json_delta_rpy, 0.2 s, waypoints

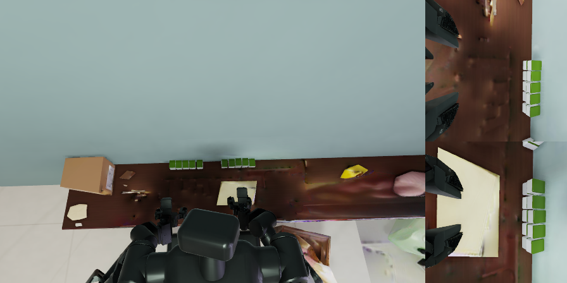R 288 -151 16, 52 -2 -85, -3 -100 1, 52. L 245 200 73, 52 -1 -85, -1 -100 0, 82. Camera 72 -7 1395, 38 -1 -93, -5 -100 -1

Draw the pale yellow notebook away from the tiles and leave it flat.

{"right": {"position": {"x": -1.3, "y": 0.3, "z": 29.5}, "rotation": {"roll": 0.2, "pitch": -0.6, "yaw": 0.4}, "grip": 1.00}, "left": {"position": {"x": -0.2, "y": -0.1, "z": 0.1}}}
